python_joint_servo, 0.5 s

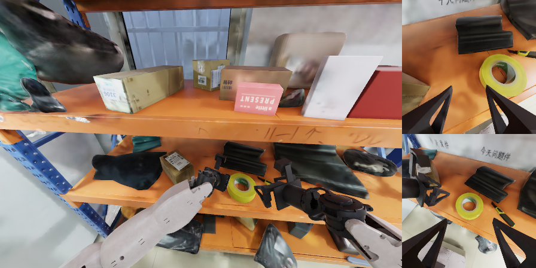R joints 2 -55 10 147 -92 -50 -55, 433 -185 195, 77 25 -59, 32 -95 0, 89. L joints 30 30 -49 -121 85 54 -59, 540 -27 107, 65 -35 -68, -48 -88 0, 67. Torso joints -441. Base. Camera 150 60 608, 83 -1 -55, -1 -100 0
right.servo_j([0.028, -0.954, 0.172, 2.569, -1.603, -0.870, -0.958])
right.gripper.move(0.089)
left.servo_j([0.530, 0.528, -0.856, -2.105, 1.479, 0.936, -1.032])
left.gripper.move(0.067)
torso.move(-0.441)
base.move(0.000, 0.000, 0.000)

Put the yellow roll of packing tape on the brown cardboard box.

left.servo_j([0.616, 0.382, -0.957, -1.957, 1.457, 0.920, -1.031])
left.gripper.move(0.060)
base.move(0.000, 0.000, -0.001)
